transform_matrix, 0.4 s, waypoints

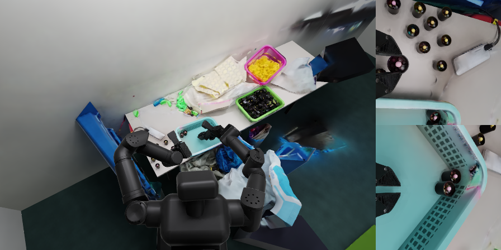R 605 -60 42, 23 59 -77, 94 -35 0, 11. L 449 125 137, 40 29 -87, 59 -81 0, 27. Camera -103 25 1388, 51 0 -86, 1 -100 0
right matrix: 0.272 0.935 0.226 0.605 0.723 -0.354 0.593 -0.060 0.635 0.002 -0.773 0.042; gripper: 0.011
left matrix: 0.703 0.589 0.398 0.449 0.510 -0.808 0.294 0.125 0.495 -0.004 -0.869 0.137; gripper: 0.027

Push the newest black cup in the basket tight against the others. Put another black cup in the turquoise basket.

right matrix: 0.248 0.950 0.191 0.603 0.745 -0.314 0.589 -0.098 0.619 -0.004 -0.785 0.041; gripper: 0.010
left matrix: 0.764 0.472 0.440 0.496 0.409 -0.882 0.234 0.081 0.499 0.001 -0.867 0.141; gripper: 0.016
